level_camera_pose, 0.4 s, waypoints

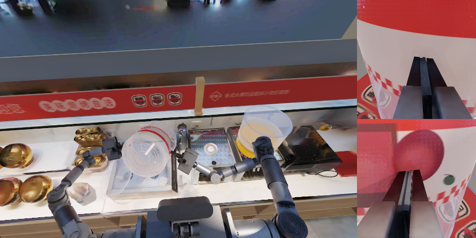R -63 909 553, -87 -16 46, 37 -84 40, 0. L -369 909 615, 98 -15 11, 18 84 -52, 0. Camera 1380, -2 73 69, 100 3 0
R484727388413484546537416540000 L408727404598485511518584448000

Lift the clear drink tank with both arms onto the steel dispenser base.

R486725388411484543532411532000 L411725403599487506514589457000
